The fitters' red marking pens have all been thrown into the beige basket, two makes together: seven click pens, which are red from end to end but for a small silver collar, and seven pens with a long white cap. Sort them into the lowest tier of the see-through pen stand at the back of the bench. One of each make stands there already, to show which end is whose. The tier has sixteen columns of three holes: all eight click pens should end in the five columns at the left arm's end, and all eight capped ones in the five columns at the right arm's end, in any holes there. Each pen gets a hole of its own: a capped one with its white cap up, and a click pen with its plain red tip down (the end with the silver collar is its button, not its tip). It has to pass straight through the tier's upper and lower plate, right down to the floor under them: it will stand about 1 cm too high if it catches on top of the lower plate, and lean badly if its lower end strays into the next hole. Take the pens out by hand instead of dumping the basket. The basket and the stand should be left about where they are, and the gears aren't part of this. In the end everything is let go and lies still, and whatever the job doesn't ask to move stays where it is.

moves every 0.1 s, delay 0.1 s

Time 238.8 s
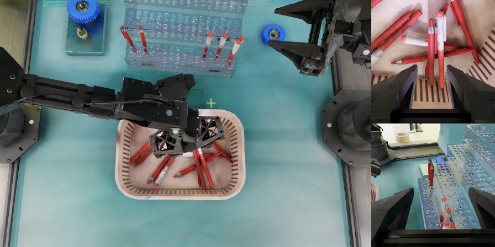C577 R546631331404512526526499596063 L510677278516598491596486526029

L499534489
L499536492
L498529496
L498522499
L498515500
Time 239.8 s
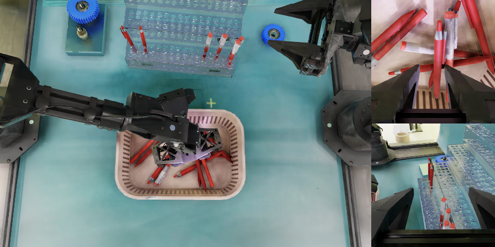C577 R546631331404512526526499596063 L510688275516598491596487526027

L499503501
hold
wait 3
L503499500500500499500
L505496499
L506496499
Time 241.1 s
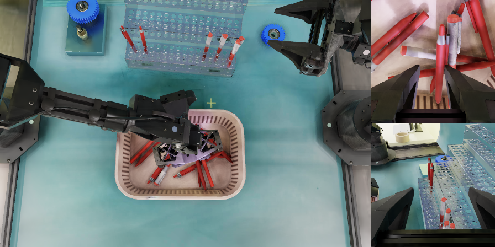C577 R546631331404512526526499596063 L510690274515598491596488526027

L505502499
L505501499
L504500499
L501501499500501500500
L499502499500501501500
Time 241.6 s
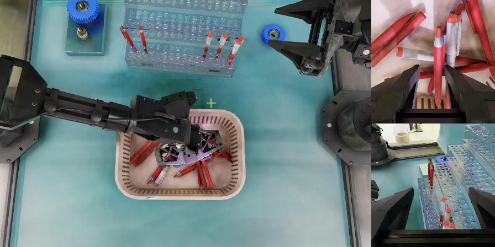C577 R546631331404512526526499596063 L511691274516598491596487526027

L498502499
L499502499
hold
hold
hold
hold
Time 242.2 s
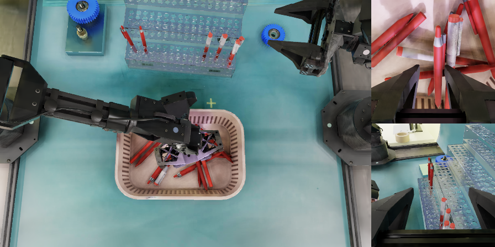C577 R546631331404512526526499596063 L511691274516598491596487526027

hold
L500500500
hold
L500499499
L501498500
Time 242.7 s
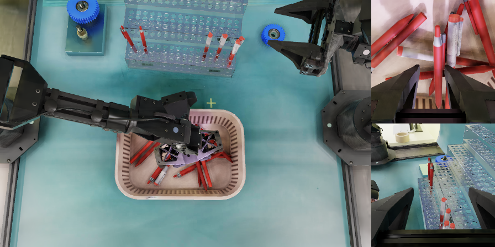C577 R546631331404512526526499596063 L511691274515598491596488525027

L502496500
L502497500
L502497500
L502498500
L505496500500499498500
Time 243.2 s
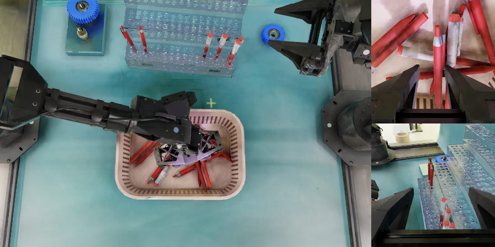C577 R546631331404512526526499596063 L510691274514599491596489525027

L508495500
L510496502
L511495504499499497500
L510497505499498497500
L509498504
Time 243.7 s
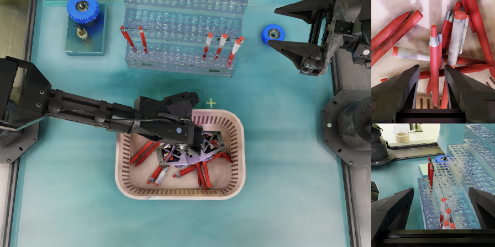C577 R546631331404512526526499596063 L512692274514599490596488525027

L508498504
L507498504
L504498504500499499500
L502497502
L502497502
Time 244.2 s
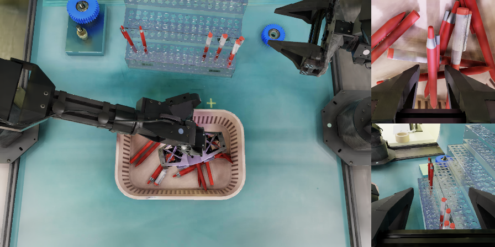C577 R546631331404512526526499596063 L513693274515598490596488525027

L502496502
L502496502
L502496502
L502496502
L502496502
L502496502
L502496502
L501496502
L501497502
L501497502
L501497502
L501497501
hold
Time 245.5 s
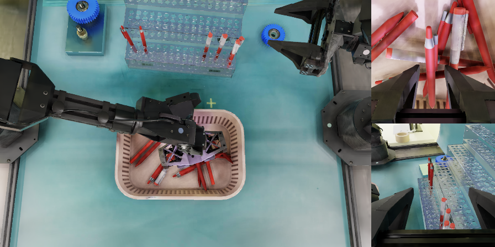C577 R546631331404512526526499596063 L513693274515598490596488526027

hold
hold
hold
L500500500500500500473
L500500500500500500473
L500500500500501500486
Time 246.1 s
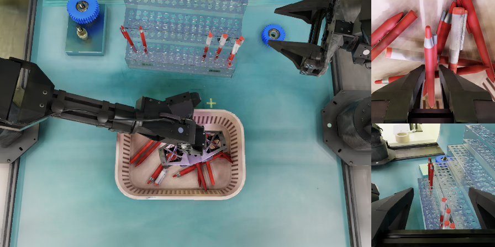C577 R546631331404512526526499596063 L513692274516598490596487526014

L500500500500501500490
L500500500500500500490
L500500500500500500490
L499495500
L499492501
L498475501
L498460501
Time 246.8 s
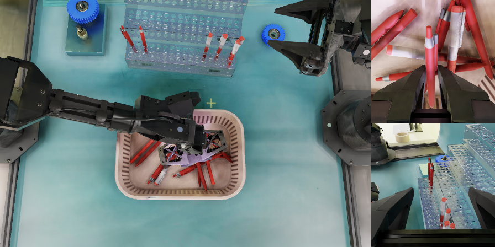C577 R546631331404512526526499596063 L513691274516598490596487526011

L497442508505501498490
L496432516510502497490
L489434535524504495490
L483441550535505493490
L477451560544507494490
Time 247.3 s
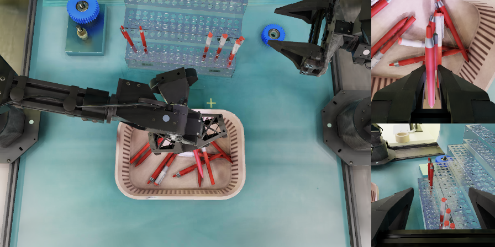C577 R546631331404512526526499596063 L510666284519598508596480521011

L471461563548507497490
L470468568552507501490
L471471572555507503490
L470480573556507509490
L471487572557508513490
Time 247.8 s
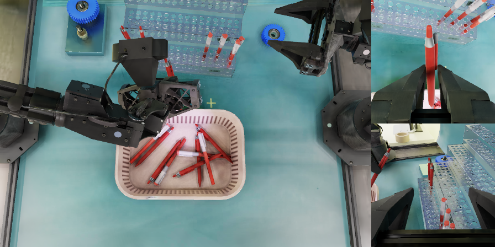C577 R546631331404512526526499596063 L499650311526573564595470496011

L477500564549508515490
L482510560540506515490
L492521544524504511490
L500529530512502507490
L504525515505502504490
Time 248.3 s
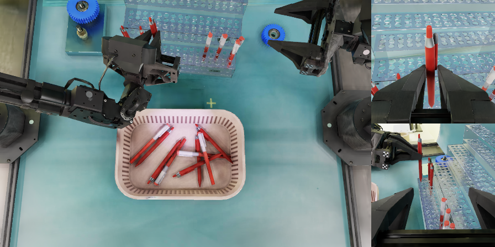C577 R546631331404512526526499596063 L489648339525523594597495475011

L503520507503501504490
L502515502502501504490
L501512500502501504490
L500510501501501503490
L500510500501501503490
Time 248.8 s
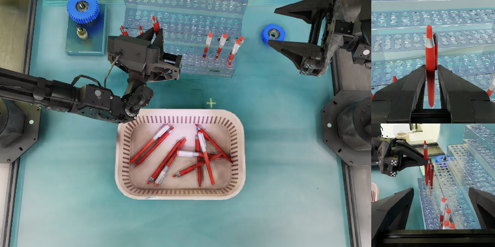C577 R546631331404512526526499596063 L490652342526521594596497474011

L500509501501500503490
L500509501501500503490
L500507501501500503490
L499504500
L499502500
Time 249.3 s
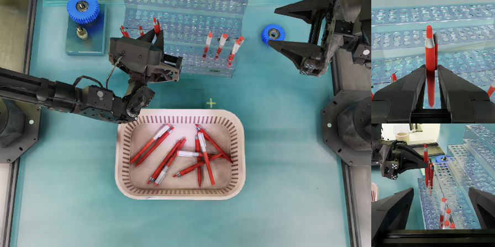C577 R546631331404512526526499596063 L490654342526522594596499474011

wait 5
L500501503
L499501506
L499501505
L499502506
L499503506499500501490
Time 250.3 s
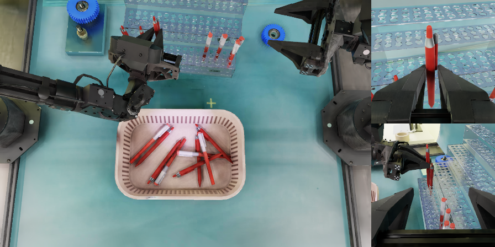C577 R546631331404512526526499596063 L490655343526521594597500474011

L499503504
L499504504
L499506505
L499505504
L499506504
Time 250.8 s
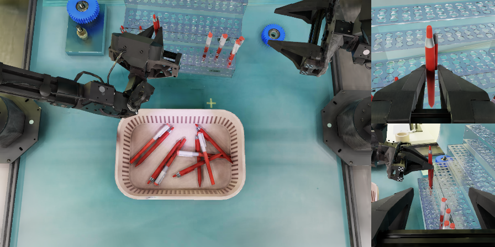C577 R546631331404512526526499596063 L490656345525522594596501474011

L499506504
L499505503
L499505503499500500490
L500507502
L500507502
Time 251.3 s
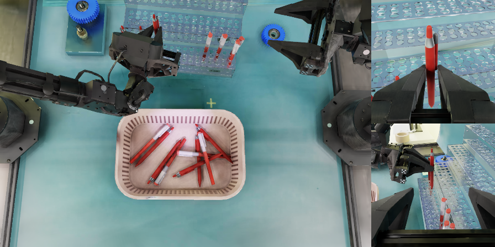C577 R546631331404512526526499596063 L489658347525523594596502474011

L500504502
hold
hold
hold
hold
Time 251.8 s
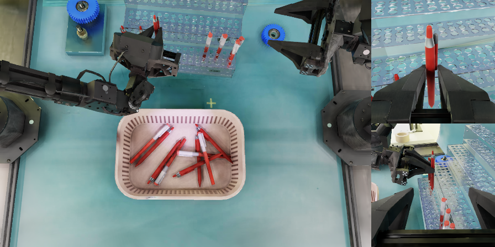C577 R546631331404512526526499596063 L489660347525523594596502474011

hold
hold
hold
L499502500
L499505500
L499508500
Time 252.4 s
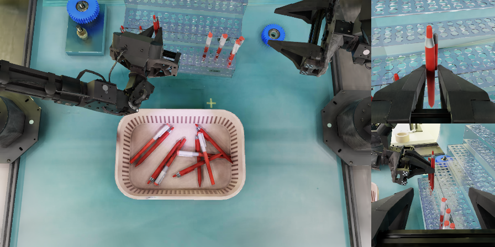C577 R546631331404512526526499596063 L489660347525523594596501474011

L500507500
L500507500
L500507500
L500507500
L500508500
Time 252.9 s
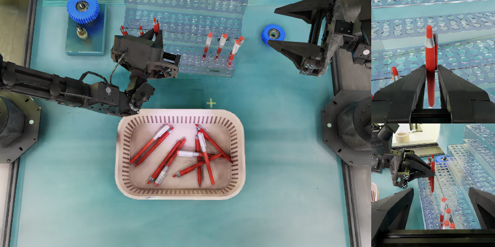C577 R546631331404512526526499596063 L489663347525523594596501474011

L499509500
L499508500
L499508499
L499509499
L499508499
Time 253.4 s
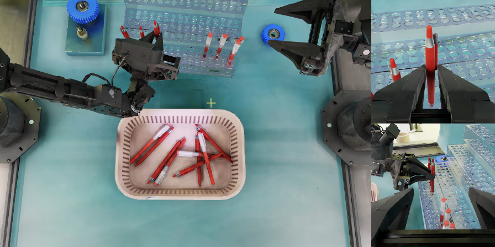C577 R546631331404512526526499596063 L489666347525523594596501474011

L500507500
L500507500
L499508500
L499509500
L498508500
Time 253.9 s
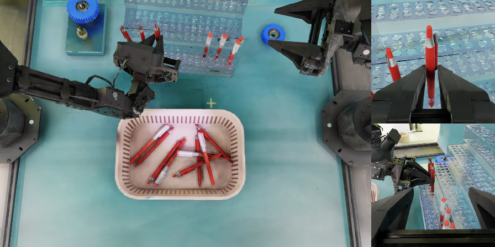C577 R546631331404512526526499596063 L489669347526523594596501473011

L498508500
L500506501498500500490
L501507503496500500490
L500506502496500501490
L499504501
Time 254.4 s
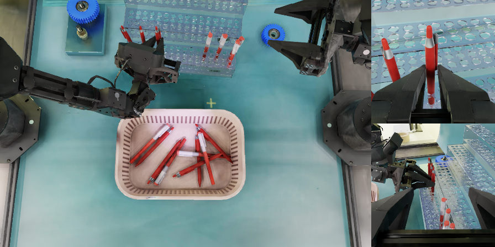C577 R546631331404512526526499596063 L489673348526526593596501473011

hold
hold
hold
hold
hold
hold
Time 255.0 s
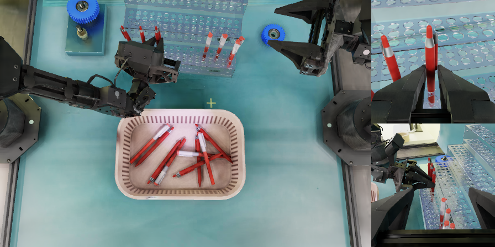C577 R546631331404512526526499596063 L489673348526527593596500473011

hold
R498501497498501499500 L500499500501500500514
R497504495496501499500 L501499499500500500505
R490510486489501497500 L500498496
R486514479484502496500 L499496493498500500500
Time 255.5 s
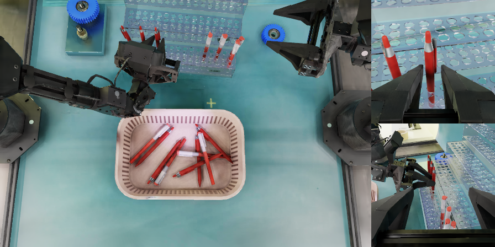C577 R546632331405514527528502596063 L489674348525527593596501474018

R482517474481503493500 L497490483494501501500
R480518472479504491500 L495484474491502501500
R479519471477506488500 L493478476487507500500
R478520469476507485500 L491475482485513499500
R477521467475510480500 L489470491485518496540
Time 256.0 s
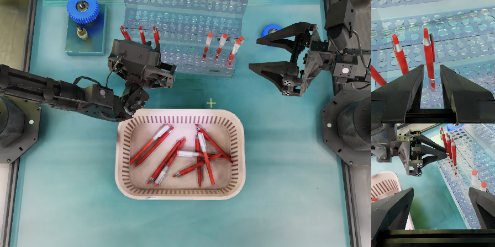C577 R539640321409532526535524591063 L487670342526537589596502471016

R476523466475512477500 L486469497485520495540
R476523464475515473500 L484466500488522493535
R477523464476517471500 L483465500490523492515
R477521464477518470500 L483467499494524492505
R478521465478519469500 L483469498496525491500
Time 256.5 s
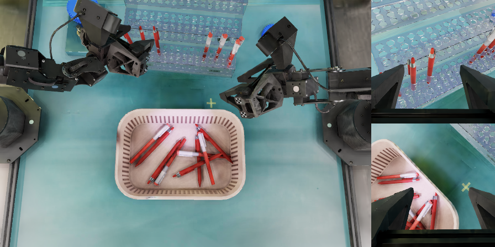C577 R528653305438575522567537564063 L480654340557550566580486442062

R479519466479519469500 L483473497500525492500
R480517466480519469500 L483475498502524492500
R481516468481517471500 L483476497506523492500
R483516468482516472500 L483476498508522492500
R489523473487511480500 L483479497509521492500
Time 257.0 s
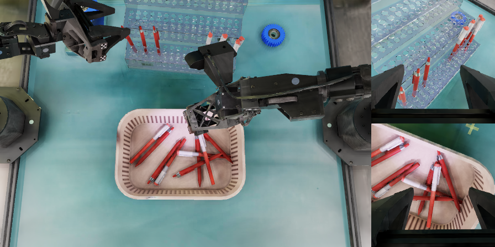C577 R519664291486599505594512531063 L471641340582539543552482417062

R496529477491507488500 L483481498509520491500
R500524484496503495500 L484486498509519492500
R501516489 L483489498509518492500
R502506493 L483491497508517491500
R502500497 L483492498508517490500
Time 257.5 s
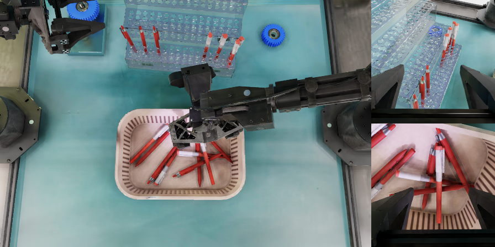C577 R517676283502600494598499522063 L463633340595523523525495403062

R502496498 L489495499504513491500
R503496499 L493497500501509493500
R503495499 L498499499498505496500
R503495499 L500499500498502497500
R502495499 L501500501498501498500
